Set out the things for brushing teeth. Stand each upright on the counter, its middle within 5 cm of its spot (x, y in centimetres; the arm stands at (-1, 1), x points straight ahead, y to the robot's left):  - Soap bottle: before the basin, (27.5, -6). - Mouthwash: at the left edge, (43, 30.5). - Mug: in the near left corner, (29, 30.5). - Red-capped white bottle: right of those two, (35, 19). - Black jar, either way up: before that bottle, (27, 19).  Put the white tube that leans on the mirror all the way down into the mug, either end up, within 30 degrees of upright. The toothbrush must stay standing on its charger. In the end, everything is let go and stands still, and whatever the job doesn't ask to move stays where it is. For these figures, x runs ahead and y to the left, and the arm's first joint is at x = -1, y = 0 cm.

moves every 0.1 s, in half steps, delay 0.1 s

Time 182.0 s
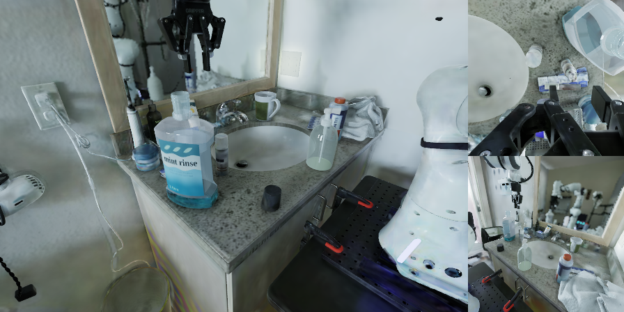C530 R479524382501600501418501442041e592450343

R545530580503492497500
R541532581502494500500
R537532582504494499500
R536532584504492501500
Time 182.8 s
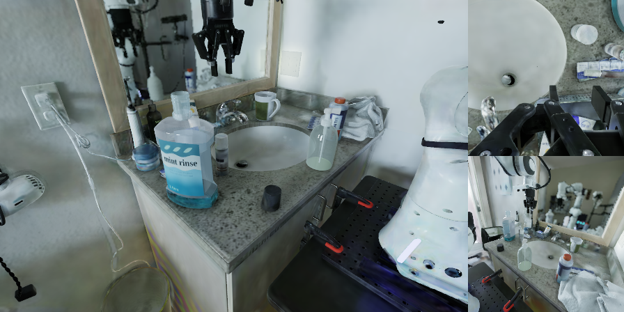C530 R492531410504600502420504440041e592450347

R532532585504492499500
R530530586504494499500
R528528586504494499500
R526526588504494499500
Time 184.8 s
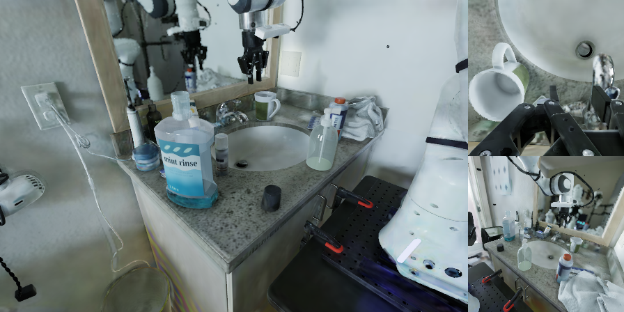C530 R518550472509599506427511433041e571460365

R514528587504492499500
R505522567504492501500
R501524557502494502500
R499522549
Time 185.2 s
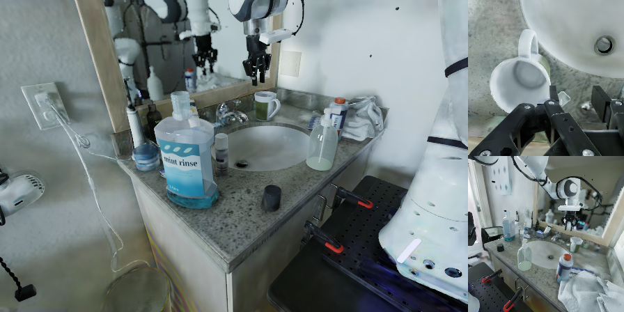C530 R523554483510599507428512431041e567465371

R500520545
R499518541
R497514533
R494514526
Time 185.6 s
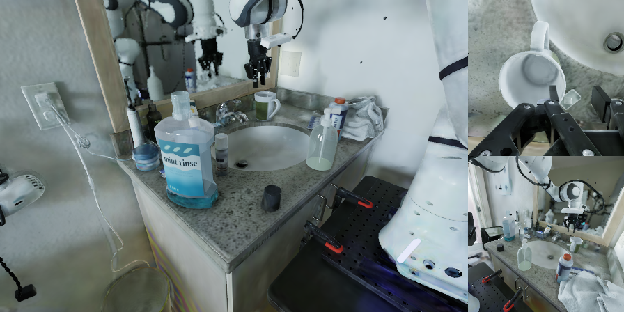C530 R524558489511599507429513431041e564469375

R492514520
R491514516
R493514516
R493516516
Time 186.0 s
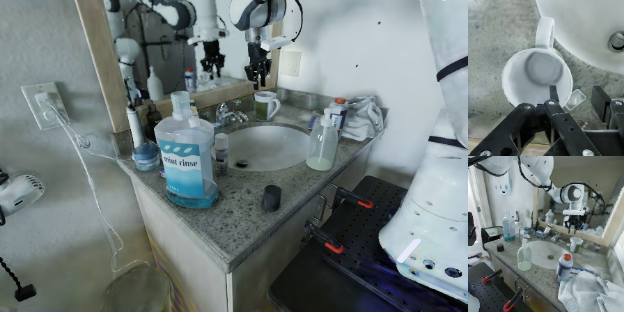C530 R525560491511599507429513431041e563471377

R493514516503498505500
R493508514503498505500
R492504510
R492500508
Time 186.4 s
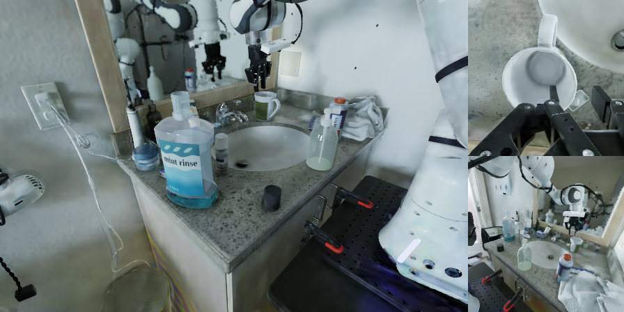C530 R525562492511599507429513431041e563471378

R491498506
R491498506
R491498506
R493498504
R497498503
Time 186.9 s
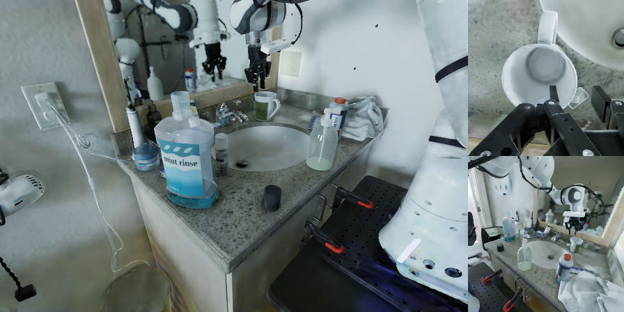C530 R524562493509599508429512431041e563471378

hold
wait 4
R502516498500508500500
R503532497500518500500
R504548499500518498500
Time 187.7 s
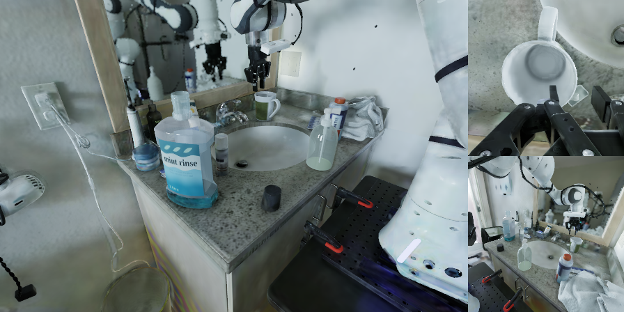C530 R524562493508599508428511431041e563472378

R504562499500518498500
R504560499502514498500
R504554499502510498500
R503544497502508498500
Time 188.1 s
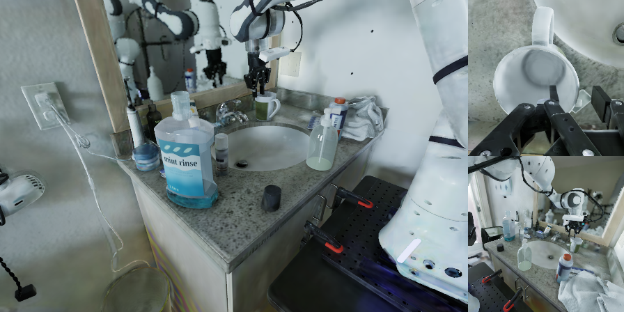C530 R524569493509599507426512434041e561474380

R503538497500508500500
R503528497500508500500
R503518497502508500500
R503512497502506500460
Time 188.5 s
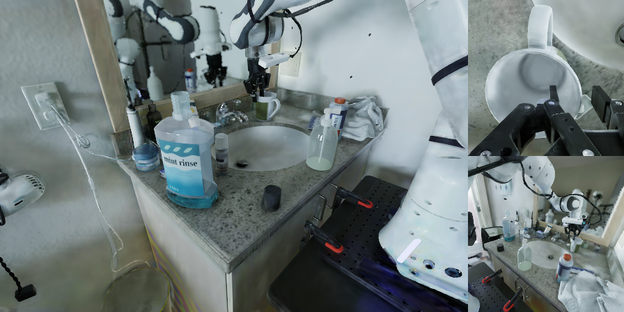C530 R524573493509599507425511435041e560475380

R503510495502506500460
R503508493500506498463
R503508493500506498472
R503506495500506498481
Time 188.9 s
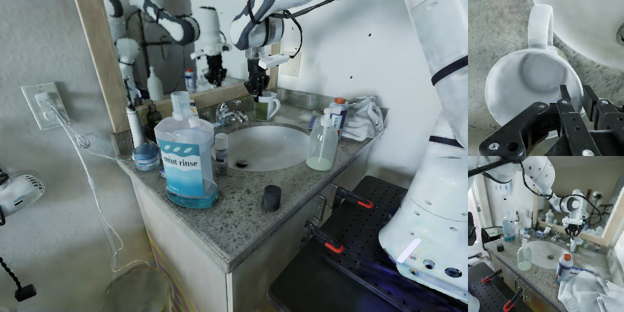C530 R524574494509599508425512435015e560475380

R503504495500504498490
R503504497500502498493
R503504497500500498493
R503504497500500498494
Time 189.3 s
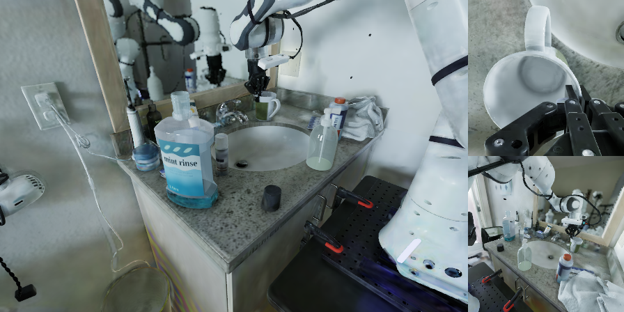C530 R524574493509599507423512437007e560475380

R503504497
R503504497
R503504497
R503504497
R503484497
R503462497
R503442495
R503424495
R502430498
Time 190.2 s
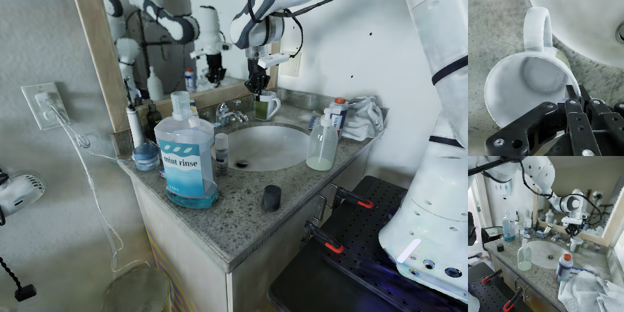C530 R524572493509599507423511437007e561475380

R504438501
R505452503
R507462503
R505466503
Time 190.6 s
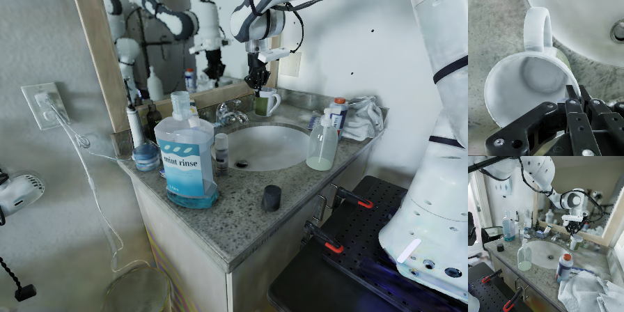C530 R524568493508599507423510437007e562473379

R505466503
R503468503
R502476502
R502488502
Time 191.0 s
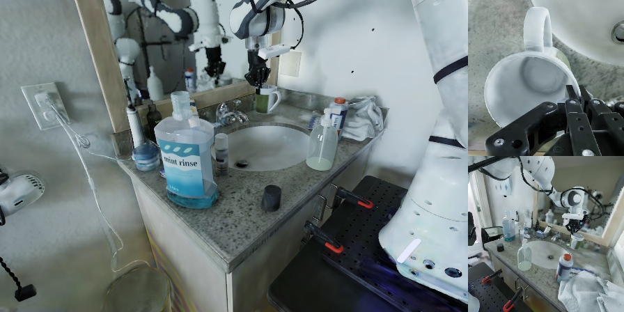C530 R524565493509599507423512437007e562473379

hold
R500504500
R500506500
R498506500
R497504478
R494500456
R492498430
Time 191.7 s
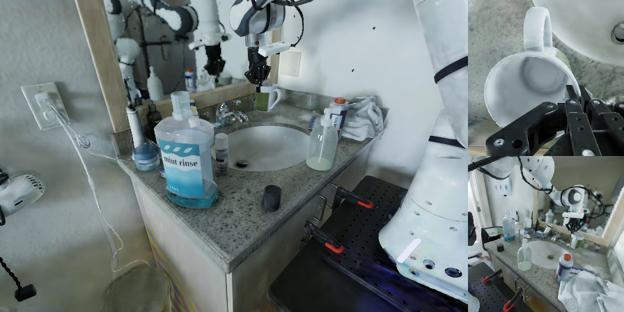C530 R524564492510599507423512437007e562472378

R490492410
R491488399
R492486393503500505494
R496486392504500507495
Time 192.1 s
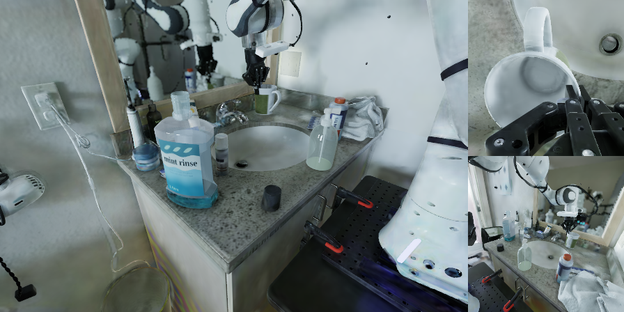C530 R522563480513599506424514437007e565466371

R496488390502500508495
R496490390502498508495
R496490392502498508495
R494490393502498508494
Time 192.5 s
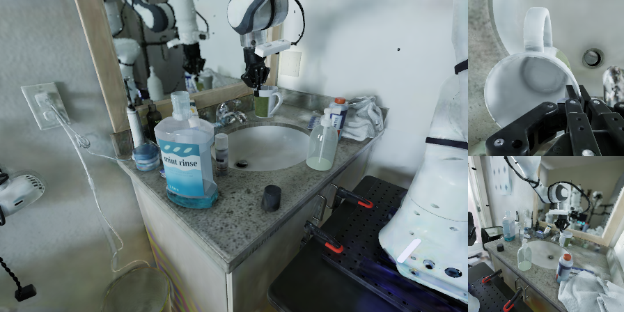C530 R520561465513599507424514437007e571459362

R492488393502500508495
R490488394502500508495
R491488395502498508495
R489488396504498507494
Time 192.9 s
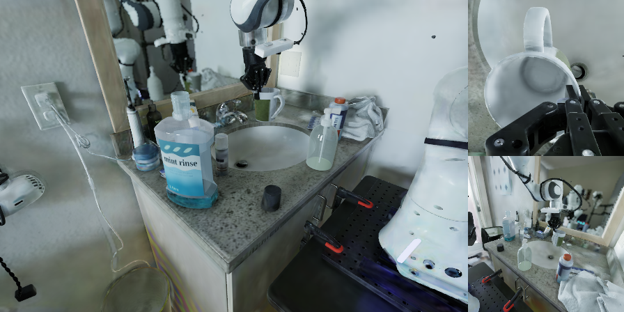C530 R519560453513599506423514437007e578455357

R486486394504498509494
R486486392502498510495
R486486392502498510495
R486486394502498510495
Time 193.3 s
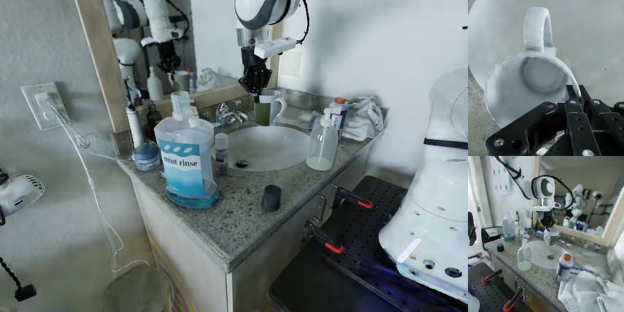C530 R518559439513599507424515437007e587452352

R488484394502498508495
R488484394502500508495
R488484394501500506495
R490484394
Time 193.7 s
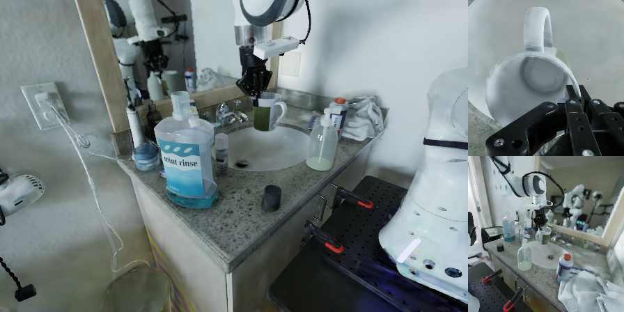C530 R515557424512599508423514437007e595450348

R492484393
R494484395
R494484395
R494484395
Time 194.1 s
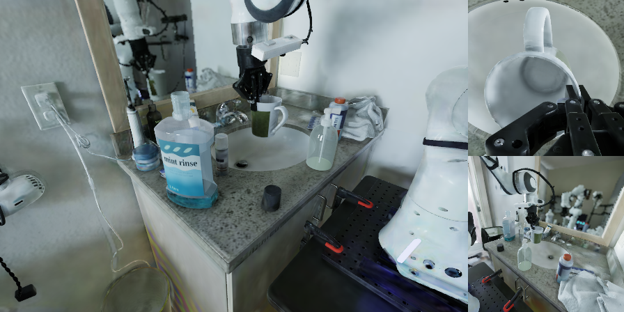C530 R513556410511599508423514437007e602450345

R492484395
R493486397
R493486397
R491488397
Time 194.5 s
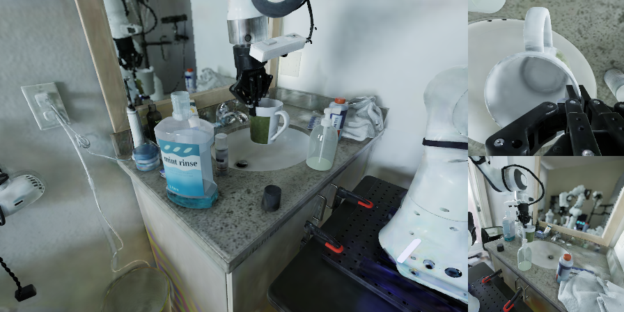C530 R511555396511599508423514437007e607450342

R491488395
R488490394
R486490392e523502476
R484492393495500503495e519502477
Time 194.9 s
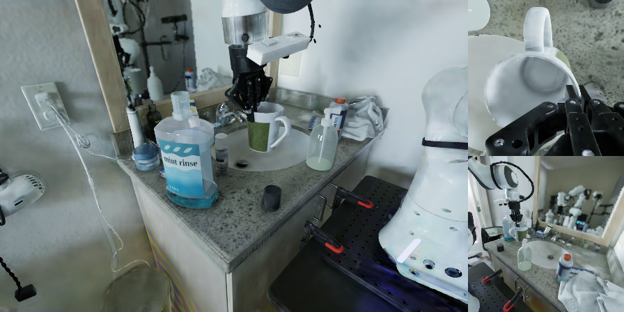C530 R509554382511599510424515437007e610450340

R484494393
R483496397
R483498397
R478500396
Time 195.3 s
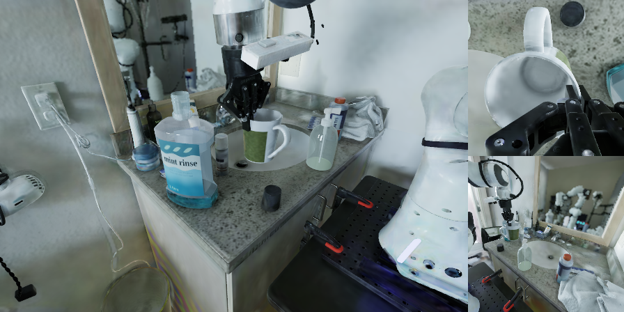C530 R505553366510599510424514437007e611450338

R476500397
R473504399
R469508400
R460514405
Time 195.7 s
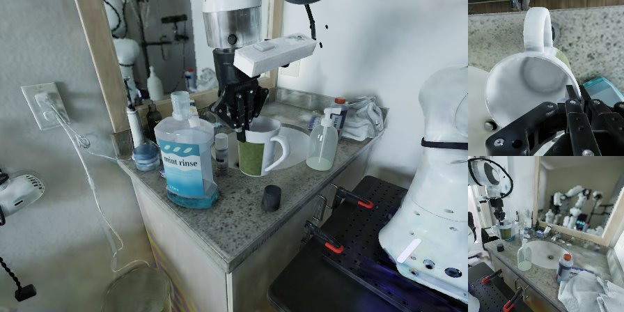C530 R502553352509599510424513437007e609450337

R450516405
R439522411
R431528413
R431540421
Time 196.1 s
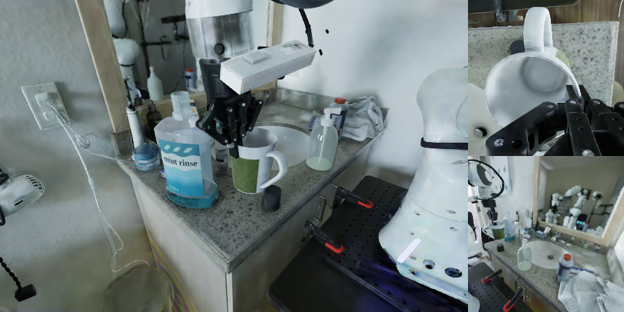C530 R498555342510599510424514437007e605449336

R435548429494502501495
R449540448494502501495
R460542460494502501495
R471542470494502501495
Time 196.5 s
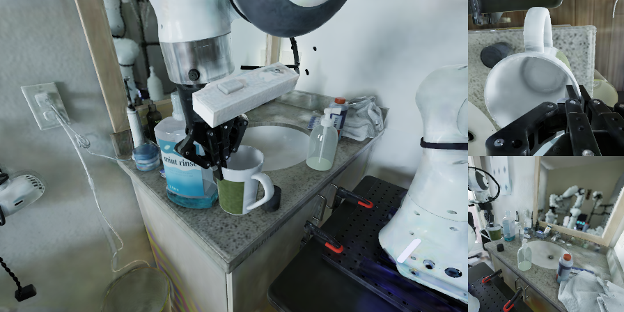C530 R491562334510599510424514437007e596449335

R476542475494502501495
R481532478494502501495
R483530479
R488526482
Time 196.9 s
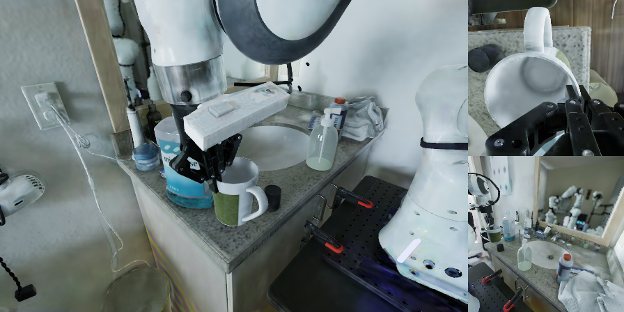C530 R489567332510599510424514437007e591450335

R488524482
R490522484
R492522483
R494522485
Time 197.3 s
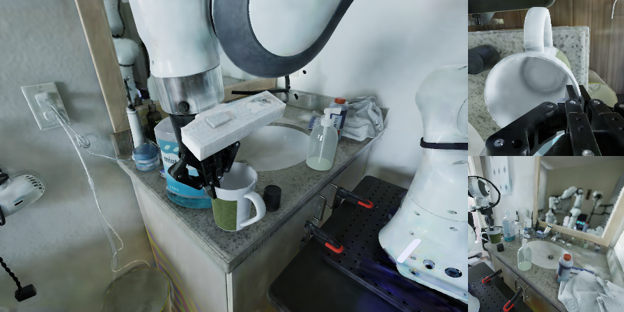C530 R488570332511599510424514437007e589450335

R494524485
R497522486
R497518486
R497512486
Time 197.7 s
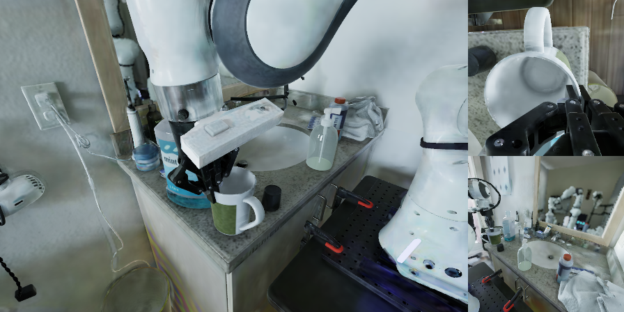C530 R488572332511599509424514437007e587450335

R497508486
R497506486
R497506486
R497506488
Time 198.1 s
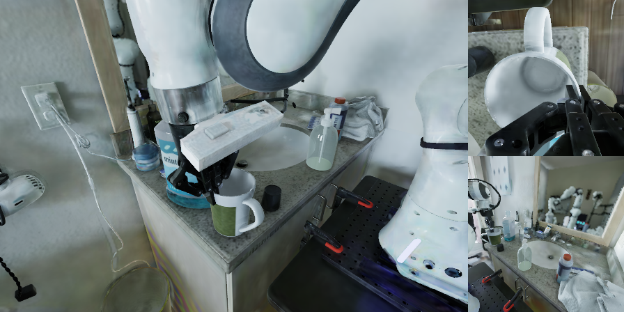C530 R488573331510599509424514437007e587450335

R500504492496500501530
R501502496498500500530
R500500500498500500528
R500500502498500500519
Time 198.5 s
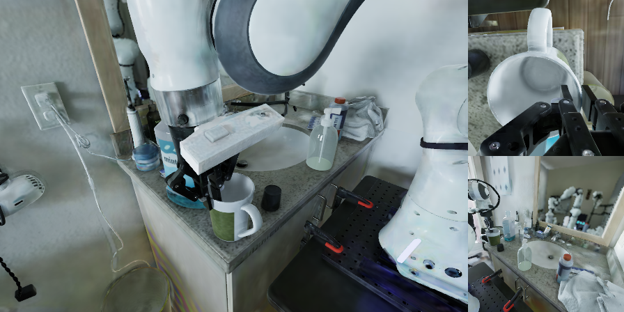C530 R488573330509599508423512437026e587450335

R500500502500500500510
R503500503
R503500503
hold
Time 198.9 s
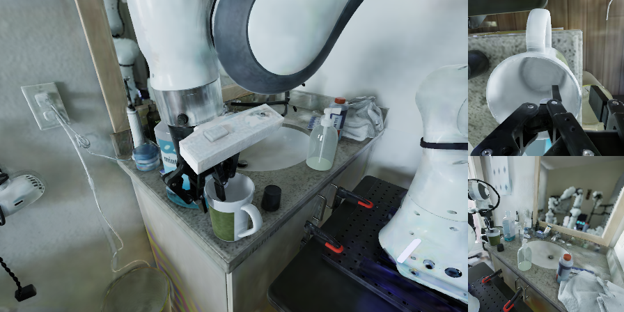C530 R488573330509599508423512437036e587450335

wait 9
R498478502
R498456502
R501430504
R503410505
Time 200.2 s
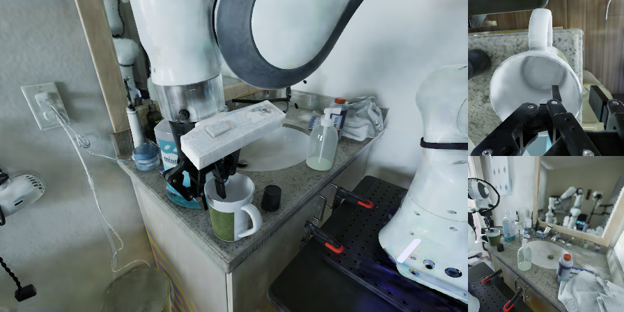C530 R488571330508599508423511437036e589450335

R505400511
R508400519
R515408531497500497540
R520416541497500497540
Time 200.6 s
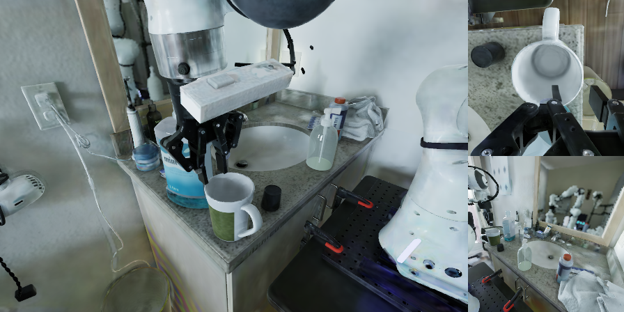C530 R489556333508599509423512437039e597449335

R525428554496498501540
R528436561497498505535
R534448568497498507527
R541458573499498506518
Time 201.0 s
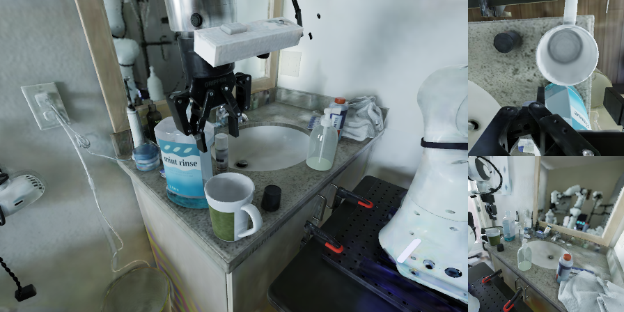C530 R492547340505599509423510437069e605449335

R544470578501496506509
R543476582501496506500
R536480586501496506500
R528482588499498506500
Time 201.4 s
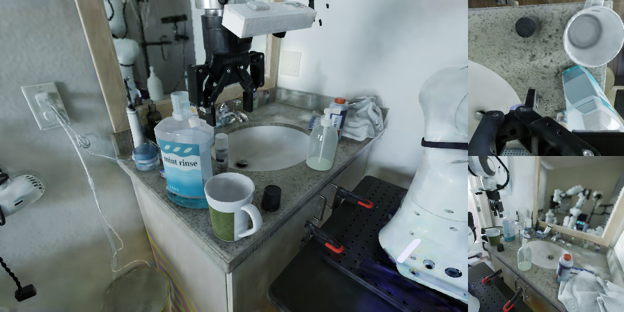C530 R497541352501600509423507436083e614450336

R518486590500498508500
R511490592500496508500
R501494594500496508500
R495496594500496508500
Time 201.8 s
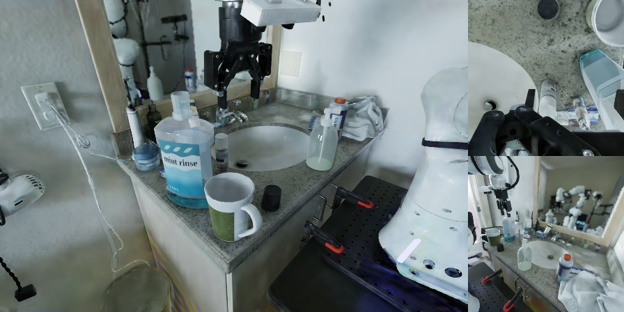C530 R501539368497600509423504436083e619451337

R486500593502496508500
R481502595502496508500
R472504595502496510500
R467508598502496510500
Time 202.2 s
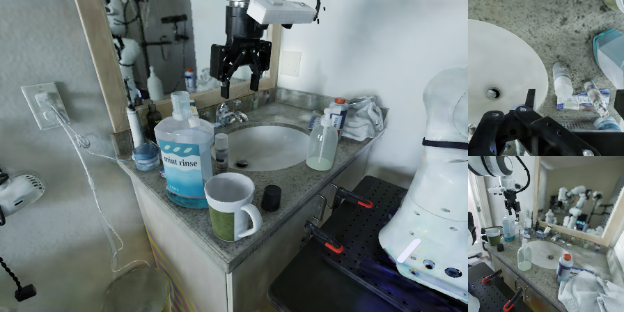C530 R501538379493599509424500435083e619451337

R459510600502498510500e444490515
R456510602502498508500e434490517
R449510602502498508500
R445512599500498508500
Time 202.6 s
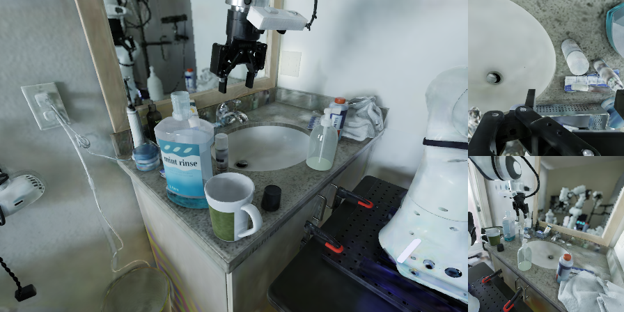C530 R498539393487599511425497434083e615451339

R440514596500498508500
R440516596500498508500
R438516596500498508500
R436518597500498508500
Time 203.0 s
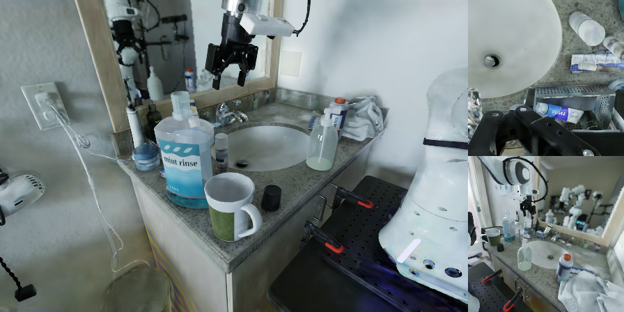C530 R492541407481597511426493433083e606450342

R434518597499498506500
R432520598499498506500
R430522598501498506500
R428522598501498506500
